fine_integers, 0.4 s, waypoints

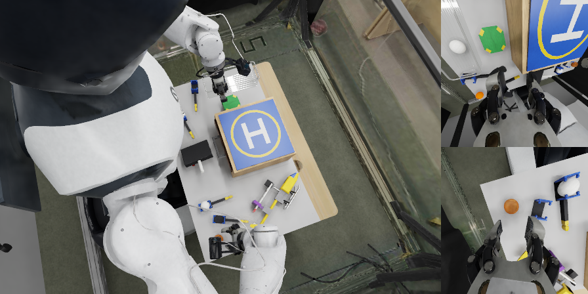R 139 -348 70, -47 13 -87, 25 97 1, 50. L 298 170 190, 9 -34 -94, -9 -94 33, 41. Camera 145 -257 1072, 8 25 -96, 95 -32 0
13930,-34768,7048,-3258,-26182,-1012,5026,29813,17049,19010,27973,-1060,1506,4146

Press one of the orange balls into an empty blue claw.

13101,-35568,6598,-3287,-26150,-964,5062,29814,17047,18987,27894,-1018,1409,4017
